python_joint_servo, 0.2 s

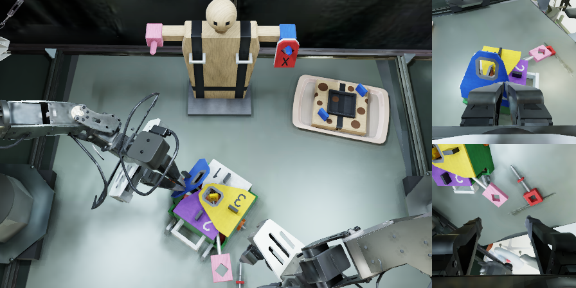R joints 19 1 18 -10 44 -23, -122 -43 162, -4 46 -89, -67 -67 -31, 58. L joints 23 -10 49 -76 34 105, 30 94 138, -30 -73 -62, -92 38 0, 0. Camera -176 27 808, 40 0 -92, 2 -100 0
right.servo_j([0.329, 0.010, 0.322, -0.176, 0.767, -0.395])
right.gripper.move(0.058)
left.servo_j([0.394, -0.180, 0.854, -1.332, 0.592, 1.826])
left.gripper.move(0.000)

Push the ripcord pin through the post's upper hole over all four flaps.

right.servo_j([0.319, 0.106, 0.216, -0.075, 0.867, -0.599])
left.servo_j([0.365, -0.127, 0.796, -1.246, 0.596, 1.749])
